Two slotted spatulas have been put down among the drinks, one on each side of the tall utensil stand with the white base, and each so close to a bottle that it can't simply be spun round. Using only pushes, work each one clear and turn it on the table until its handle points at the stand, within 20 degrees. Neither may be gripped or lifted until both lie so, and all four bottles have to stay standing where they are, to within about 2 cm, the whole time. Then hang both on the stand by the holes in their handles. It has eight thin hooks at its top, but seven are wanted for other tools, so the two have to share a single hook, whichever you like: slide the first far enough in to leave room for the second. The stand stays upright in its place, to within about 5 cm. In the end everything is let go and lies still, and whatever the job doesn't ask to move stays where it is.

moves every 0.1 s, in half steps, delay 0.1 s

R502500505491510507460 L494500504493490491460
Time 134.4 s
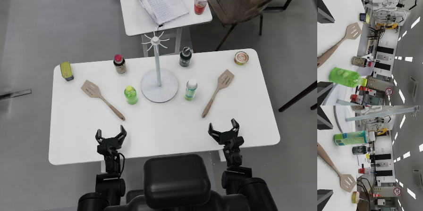C569 R570791343479504598598506521107e571752214 L435793337486505599597483514107e446754207

R507500511482520514460 L491498507486482482460
R502494511480524518460e506492479 L491494507484478479460e488496493
R500496511478522517460e510494485 L489496507484478479460e477498500
R498498512479520516460 L496496509486482480460
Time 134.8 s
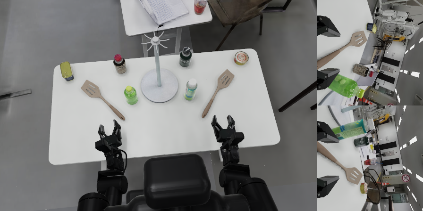C569 R573791346493515599598517505061e571751212 L432793338474518595591473530060e447753206

R501496513481522516460 L495494513486480480460
R501498513480524518461e504502506 L491494514486480480462e487504518
R501496515480522518474e510504512 L488494515487478478475e474504522
R498496516481520516490 L492494514486482480491
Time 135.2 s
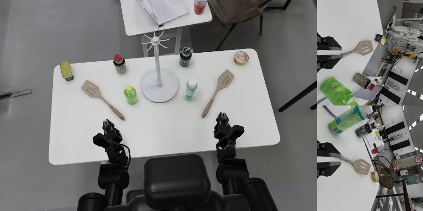C569 R574793348507531595595528484005e570751212 L430794339463533587580464547005e446754208

R502496518481522516500 L494494515486482480500
R504498519480524518500e501512530 L489496513486478480500e491508535
R504496519481524516500e507512537 L488496515486476480500e483508540
R501498520481522516500 L491496518486480482500
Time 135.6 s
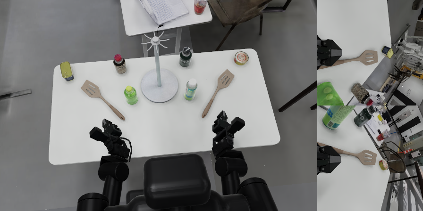C569 R575794350518548586586535463000e570753217 L428795340457549576565459564000e444755214

R499498519481522516500 L494496517486480480500
R504498519483524517500e501512548 L490498515487478478500e491506546
R504498519483524517500e507510550 L490500515487478478500e481504550
R502504518481522516500 L487500517486480482500
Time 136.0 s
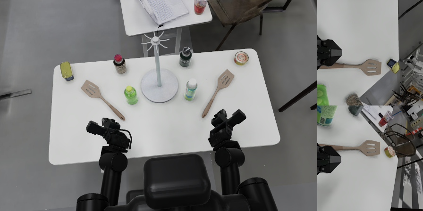C569 R576795352526562574573538443000e569755225 L427796342455564562548459578000e444757222

R499504519481522516500 L490500515486480480500
R502504518480524518500e501506558 L490502515486478480500e490500554
R504504517480524518500e505504560 L488502515486476480500e481498555
R504504517479522516500 L488502515486480482500
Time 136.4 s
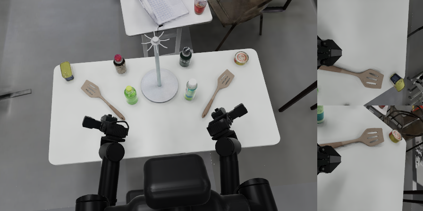C569 R576797354528576558557536426000e568757236 L425798343457578547528463588000e443757232

R504506517481524516500 L490502515486480480500
R502506518480524518500e501498560 L491504514484478479500
R503508516480524518500e504494562 L491504514484476479500e479488556
R504506517481524516500 L492504514487476478500e468486556
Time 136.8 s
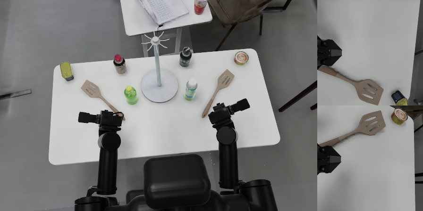C569 R577800356527588540539529412000e567756247 L424800345464588530509471595000e444756242

R503506516479524516500 L486502514486480482500
R501506515478524517500e506488562 L491504514484480481500
R501506515480524518500e511484560 L488508515493478480500
R504502512490514509500 L506512507498484482500
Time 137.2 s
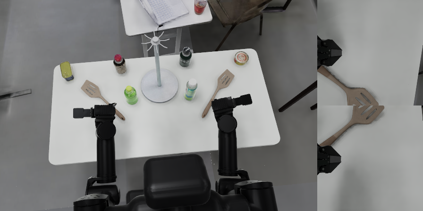C569 R578802357521595521519517403000e567755258 L421801347473595516492481598000e445754252

R499498508 L497502501500494496500
hold
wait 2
R500500500495478496500 L500500500495522502500
R500500500490458492500 L500500500489542507500
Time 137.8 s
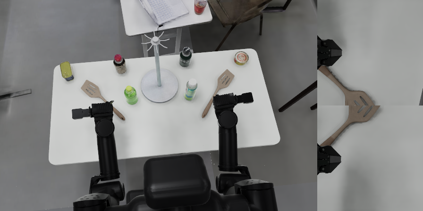C569 R578802358519596518519515403000e567754263 L422802347477596515490482598000e448753255

R504498501487438489500 L496500499483564511500
R502498501484424485500e519490529 L496498500481578512500
R507496503485420484500 L493496502481582512500
R509496505484420485500 L490496503480582514500
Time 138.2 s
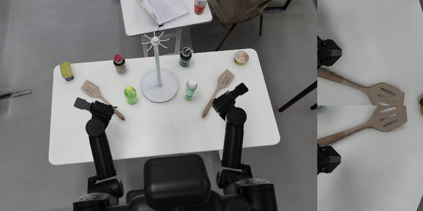C569 R577802358519597518563502422000e569752266 L423803347477596515539495592000e445752257

R511496506483418483500 L489496502479582516500
R509496505484416481500 L490494503479584516500
R506494507485416484500e588448555 L490494505479586516500
R507494505485418484500e587438559 L489494507481586516500e409440547
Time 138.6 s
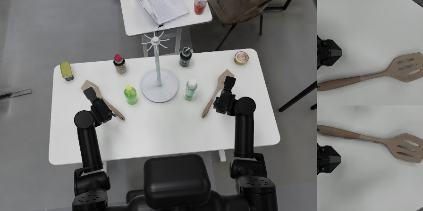C569 R577803358518597518595487472000e582745276 L423803346478596514584512552000e433747264

R516496502485416477500 L489494507481586516500e411430549
R509496504484414479500 L480494501480586520500
R513492505486426480500 L482492502480574518500
R519490505489434479500e552410550 L481488504485564518500
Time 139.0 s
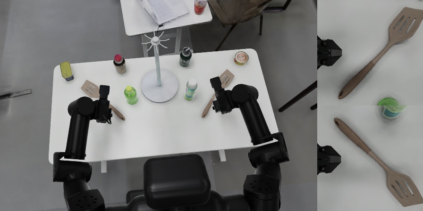C569 R576803358516597517593479531000e597732287 L423804347479597514597522493000e418734273

R513492505495462485500 L481490504493536512500
R511490506501488492500 L485490505499512508500
R504498501 L494498500
hold
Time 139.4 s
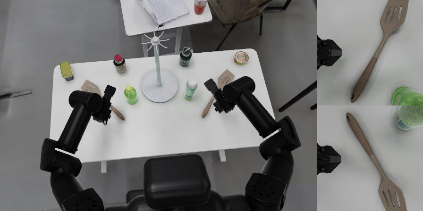C569 R578802358520596518582474551000e602722293 L421802347476596515592527471000e411725277

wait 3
R491498529503490508500 L499500530506508496500
R482498558507482515500 L503498561512516492500
R492492548508486507500 L499490553511514498500
R493496547506486507500 L499492553511514498500
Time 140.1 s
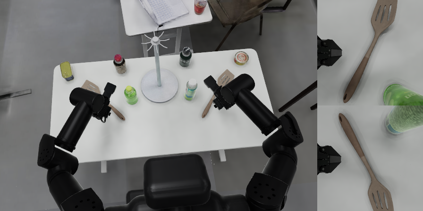C569 R575802365512597522579478556000e603718295 L422803354481596520591525466000e410721279

R485504556506482513500e498464523 L505500566513516494500e495462524
R493500547505486508500e497470518 L498496551510512497500e497466520
R499502547505486508500 L493496553511512498500
R488506560506482513500 L500502566515516495500
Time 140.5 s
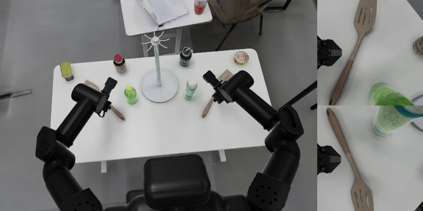C569 R572802374501597526574482564000e603713299 L423803364487595529588524460000e409716283

R492506544505488508500 L501504548510512497500
R488514543505488508500 L506510547508514495500
R485526552505482515500 L506518562514518492500
R490520537505486510500 L503516544510512497500
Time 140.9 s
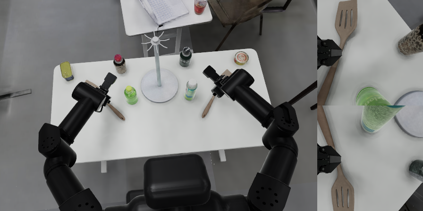C569 R569804385489595530568486572000e599712301 L424804376495592538585524452000e412715286

R499538519 L502536524
R496558516 L504558523
R494552504 L507548511
R497530497 L507528498
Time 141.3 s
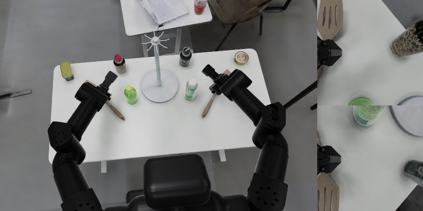C569 R568812390484594531565486574000e592715303 L423811382497591541583525450000e419717289

R501516498 L504514500
R507512494 L498512495498502499500
R514510492496500499500 L493508489496502499500
R518506492 L489504489
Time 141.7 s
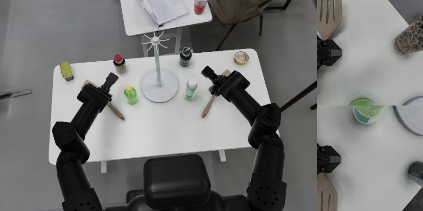C569 R568814390485594530566487574000e589716303 L424814382498592540583524450000e422718290

R516504491 L487502489496500499500
R514502490498504499500 L488504487494498498500
R519504490496506499500 L486502486496494499500
R518504487496508500500 L482502485496492499500
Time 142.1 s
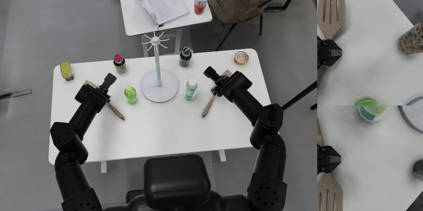C569 R571814389485594530566487574000e590716303 L422814380499592538584522450000e420718289

R518504486496510500500 L483504483496492499500
R521506484496510499500 L486506482496492499500
R516506485496508499500 L486506480494492498500
R517506483496508499500 L485508477494492498500
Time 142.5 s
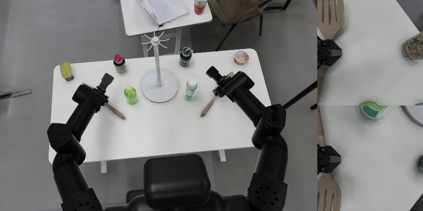C569 R574814387487595529571489570000e592716302 L420814378498593537586520454000e418718288

R518506481496508499500 L485508477494492500500
R518508481496508500500 L484510475494492500500
R517508483496508500500 L484510475494492500500
R518508481494510498500 L484510475494492500500
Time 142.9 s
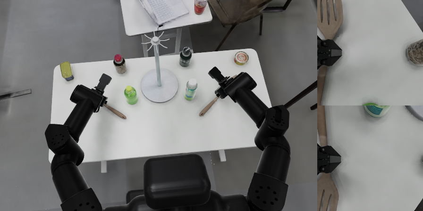C569 R576814385488595528574490566000e595716301 L418813376498594535589518458000e417717287

R518506481494510498500 L485512473494492500500
R516506480496510500500 L482512469493490497500
R519506479496510500500 L480512467493490497500
R521508474496510500500 L480512462492488499500
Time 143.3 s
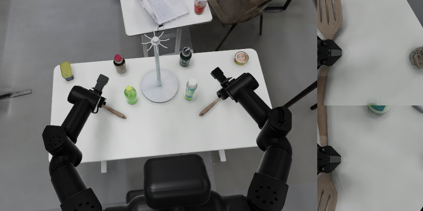C569 R579814383490596526578491562000e597715300 L416813373498595533591515462000e415717286

R521508474494512500500 L481514461492488499500
R524508471494514500500 L480514458491486496500
R522506470494514500500 L479516454491486496500
R526506465494516500500 L478516451488484498500
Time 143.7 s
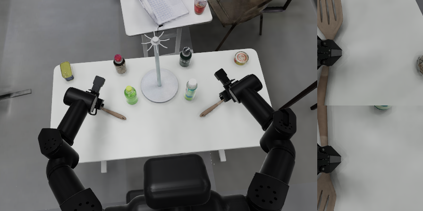C569 R582814379492597524583493555000e600716298 L414813369498595530595511470000e412717284

R524506464493518502500 L478518447488484498500
R522506464493518502500 L477518442489484496500
R523506462493518502500e520516476 L478520438487482495500
R522508459493518502500e521518474 L479520436487482495500
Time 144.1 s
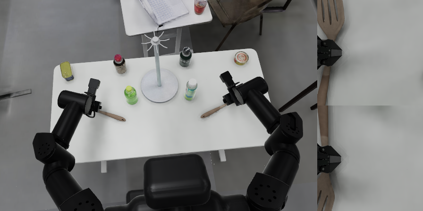C569 R587814373494597522589496545000e604716295 L411812363499597526598507480000e408718281

R520508458493518502500 L481520437487482495500
R519508456492518503500 L487516444489482494500
R520506458492518503500 L491510452492484493500e483522466
R521506457494518500500 L495504457496484494500e484522464
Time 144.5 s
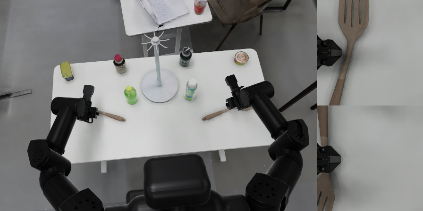C569 R590815366495598519594499533000e608718291 L408815352500598519600502492000e405720276

R516506457494518500500 L497504458497480497500
R509506469496510500500 L496506471496488499500
R509506471496510500500 L497504475496490499500
R507504471496512499500 L500502477498490499500
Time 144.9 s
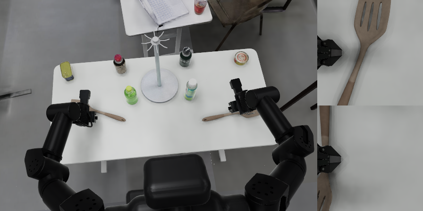C569 R593815360496599517597500523000e612720286 L408815346499599516600500503000e402723270

R509506471496512499500 L500504472498490499500
R505506481497506501500 L501504481498494499500
R503506482497504501500 L499502487498494499500
R503504480498506499500 L501500487498494499500
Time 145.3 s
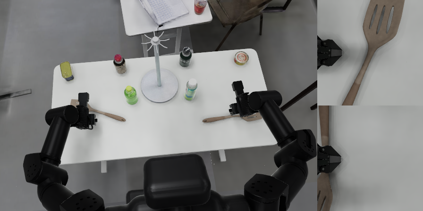C569 R594815356498599516599500517000e614721283 L408815342499599515600500509000e401724267

R504504478498508499500 L500502483498492499500
R506504479496508500500 L501502481498492499500
R506504479496508500500 L500504483498492499500
R504504484 L500502489
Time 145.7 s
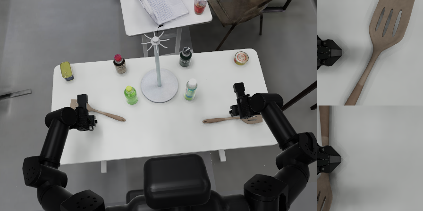C569 R594815354498599515599500512000e615722281 L408815339498599514599500514000e400725264

R504506491 L500502496
R500504494
R500504496
R500504496
R500504496
R500504496
R501502496
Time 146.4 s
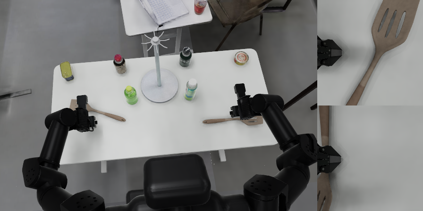C569 R595815352499599514599500510000e615722280 L408815338498599513599500515000e400726264

hold
hold
hold
R489474496 L501472509502510501500
R479446492496500499500 L503444520504520500500
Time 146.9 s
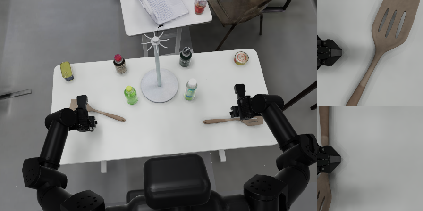C569 R595814351499599513599500510000e616722280 L408814338499599513599500514000e400725264

R461444485496498500500 L505442549508522501500
R450454479496500500500 L509458567508522501500
R466478483 L512476547504514500500
R462492477 L512484552504514500500
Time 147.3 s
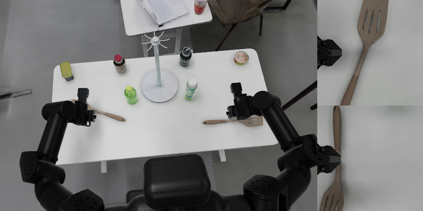C569 R588806347499600509600500510000e617722279 L409806346501598517600499500000e400721269

R451494466498500499500 L513496561504520500500
R461498474 L517492551504514501500
R462510475496498500500 L514500552504514501500
R453516467e494512493 L513514563504520500500
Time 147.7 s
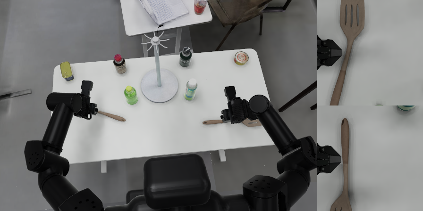C569 R580805342500600507600499510000e616724277 L411806356503598520599499490000e404718277

R459514474 L513508545504514501500
R472530479496498500500 L510522536506514502500
R475548482494500500500 L505548536506520500500
R478544485 L509544521502514501500
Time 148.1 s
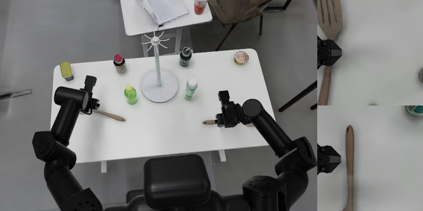C569 R573810337500600505599500511000e615726276 L412811365506597523598499478000e411716284

R491526495 L506524507
R492510533 L498508499497500501500
R483502562 L497504492495500502500
R482492559 L498498495
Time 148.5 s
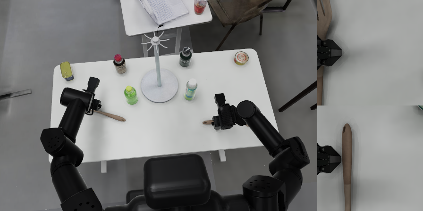C569 R571816338500600502599500511000e610729278 L412816366507597522597499475000e416718287

R489490556 L497498490495500502500
R496496554 L496500488495500502500
R500494558 L494498487495496502500
R504492553 L493500485493490502500
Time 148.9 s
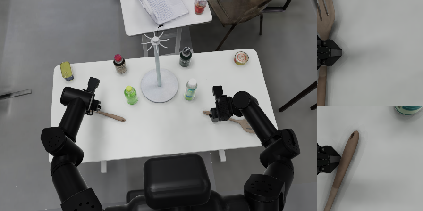C569 R570816348499600502599500511000e603728287 L412816364505598519597500475000e416717287

R505492538 L492500482493486502500
R504492529 L494500483495486502500
R502494518 L497500484496488500500
R500494511 L497502480494488500500
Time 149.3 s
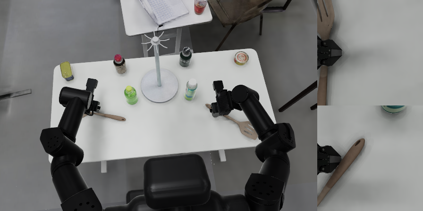C569 R571816354499600502599500511000e600725292 L410815361502599516599500484000e416717287

R498496506 L495502479494488500500
R499496504 L495504479494488500500
R498496506 L493504478494486500500
R498496506 L496504477492486499500
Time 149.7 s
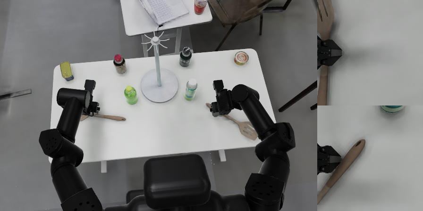C569 R571815354500600503599500511000e599725292 L410815358501599513600500492000e415717286

R499498504 L498502478492488499500
Re508492501 L500502478494488500500
Re510490502 L501502479494486500500
R504498501 L500504477494486500500
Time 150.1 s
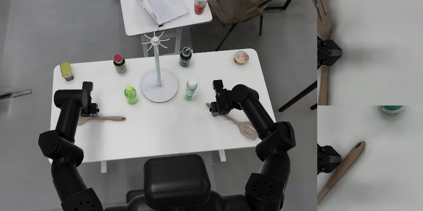C569 R570815354499600503599500511000e600725292 L409815354500600509600500502000e415718286

L501504475494484500500
L504504474494484498500
L502502473496484499500
L501502470496484499500
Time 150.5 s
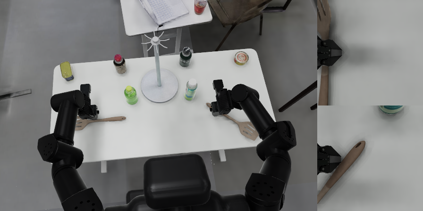C569 R571815354500600503599500511000e600724293 L409815350499600505599500513000e414720284

L503504469499482497500
L504504467499480497500e471522457
L505506465499480497500e472522455
L497506463497482503500
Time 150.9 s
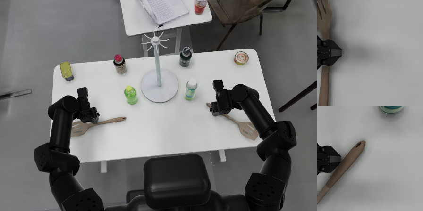C569 R571815354500600503599500511000e600724293 L410815345500600505596499526000e410724277

L503506465497482501500
L506506466500480500500
L508506467501480498500
L510508463499482497500
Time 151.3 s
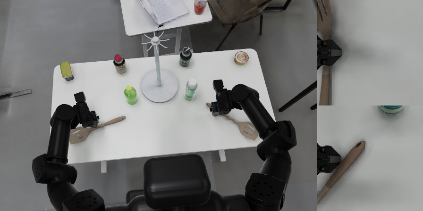C569 R571815354500600503599500511000e600724293 L410815340498600505592500540000e407730268

L509506465498482499500
L512504468498480499500
L509506478498490499500
L508506479498492499500
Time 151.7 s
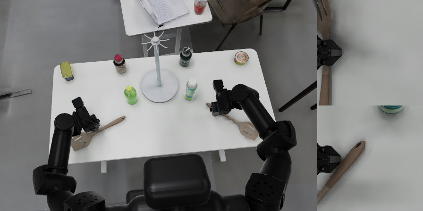C569 R571815354500600503599500511000e600724293 L412815335498600504586499551000e405734259

L509502482500488500500
L510502480500488500500
L508504486
Re507492503 L507504488498494499500
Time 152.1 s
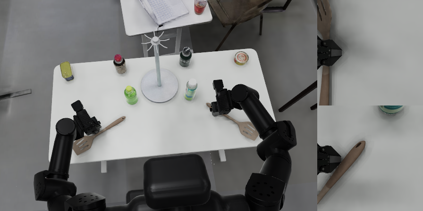C569 R571815354500600503599500511000e600724293 L413815332498600504582500558000e405736255

Re507492503 L509500488498492499500e489498483
R504500501 L512500485500490500500e488498481
L506502483499494502500
L506504485
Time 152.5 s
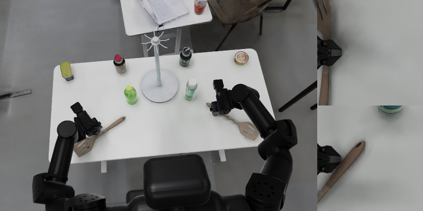C569 R571815355500600503599500511000e601723293 L414815330497600504578500563000e404736252

L503504493
hold
hold
hold
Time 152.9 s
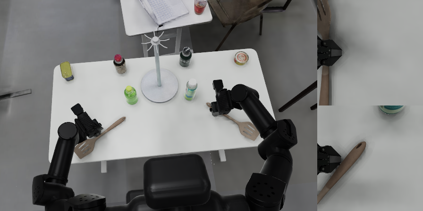C569 R570815354500600503599500511000e601723293 L415815329497600504578500563000e404737251

hold
R501492498502492501500 L499492502501516498500
R498484495504482501500 L498482506503532499500
R500480496504478500500 L495474509504538501500
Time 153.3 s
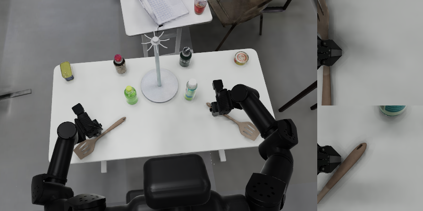C569 R570814354499600504599501514000e601722293 L415815328499600504582499557000e403736251

R499480497504478501500 L496472511506540502500
R500480500504478501500 L498472510504540500500
R502480501504478500500 L501472509504540500500
R504480500504478501540 L505474510506540502540
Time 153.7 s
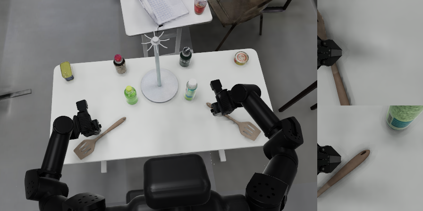C569 R570811354497600506596502529000e605719293 L415810329501600507595497531000e400731255

R506480500504478501540 L509474510506540502540
R510480502504478500536 L514476509504540500537
R507482503504476500517e519468505 L515476510504540500517
R510482502504476501506e519466505 L517478511504538500505e481462523
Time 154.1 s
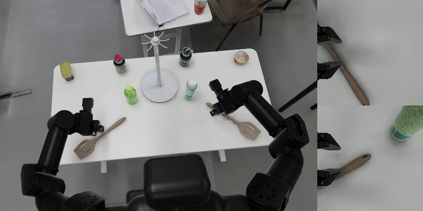C569 R571807354494600508590502544041e608716293 L417806330503600509600497503042e398727259

R515482506504478500500 L519482512504540500500e479456522
R517484506504478500500 L513484511505542504500
R516488504504478501500 L519484512506540502500
R518490503504478500500 L524490511506540500500
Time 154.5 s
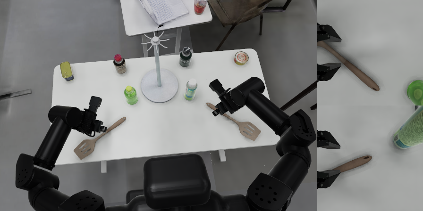C569 R573804354491599509582502558044e612710293 L421804332506599510597496475045e395720262

R520494503504478500500 L522492509504540501500
R518496503504478501500 L524494509504542501500e490462522
R521498501502478501500 L523494513506540500500e490460520
R513500501503486499500 L507494509504524501500
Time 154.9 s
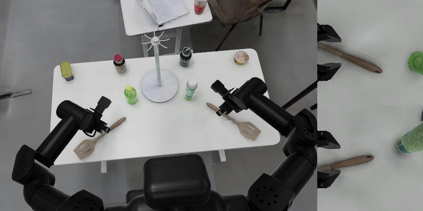C569 R577803355488599510572502570044e615707292 L426804333510599511586497448045e394715265

R510502502503490499500 L508496507502520501500
R508502501502486501500 L512500509504524501500
R513502501502486501500 L515500506504526501500
R511504500502486501500 L513502505502526501500
